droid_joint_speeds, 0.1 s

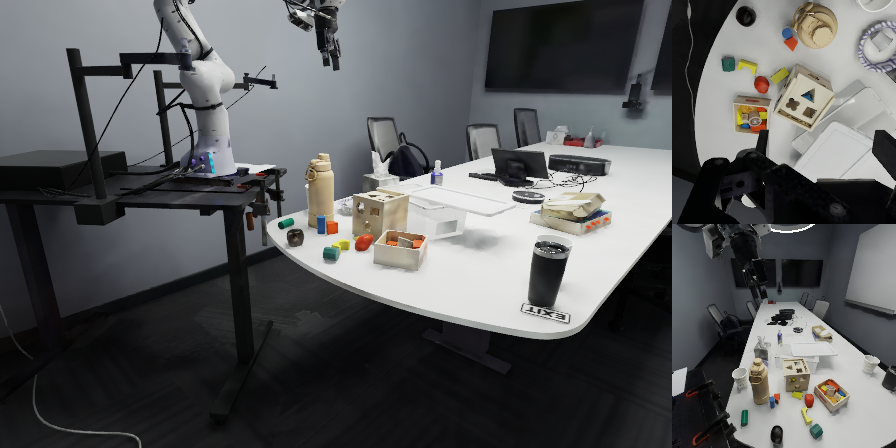R joints -6 -28 2 -136 -7 117 10, 441 -58 543, 14 -14 -98, 22 97 -10, 88. Camera 612 -1441 490, -11 94 -32, 99 11 0

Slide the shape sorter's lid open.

[0.03, 0.26, -0.09, -0.09, -0.01, 0.37, -0.25, 0.45]
